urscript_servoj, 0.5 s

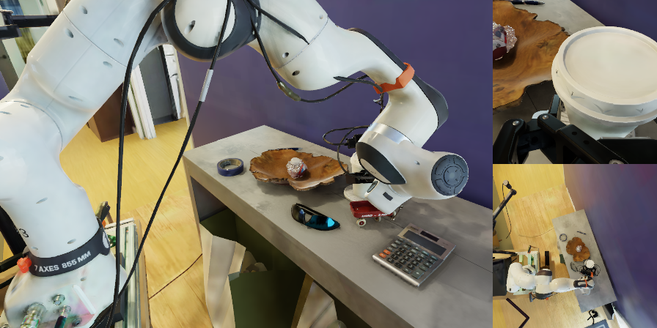R joints -7 51 -5 -88 78 113 45, 717 59 65, 25 83 -50, 96 -29 0, 88. Camera 193 -520 501, 26 85 -45, 94 -34 -9
servoj([-0.1265, 0.8899, -0.0867, -1.5429, 1.3536, 1.9800, 0.7908])
rq_move(0)

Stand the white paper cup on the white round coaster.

servoj([-0.1944, 0.7412, -0.1436, -1.6187, 1.2600, 1.8575, 0.8319])
